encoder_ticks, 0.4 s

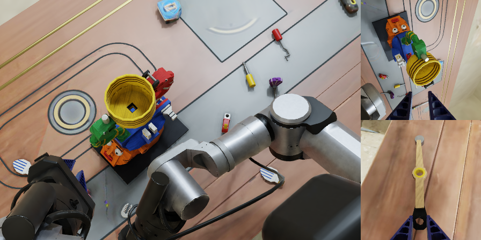R joints -80 -16 62 -89 -85 61 -113, 255 231 52, -21 66 -72, 96 28 -3, 17. L joints -113 89 -56 -96 116 87 -41, 413 190 388, 46 -32 -83, 87 -1 49, 21. Camera 142 183 1201, 26 -21 -94, -63 -78 0
1135,1862,2755,1031,1082,2736,759,17,760,3063,1407,961,3367,3043,1585,21

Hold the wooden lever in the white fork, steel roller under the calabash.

1099,1795,2794,886,1141,2731,982,0,780,3038,1409,894,3331,2931,1564,25
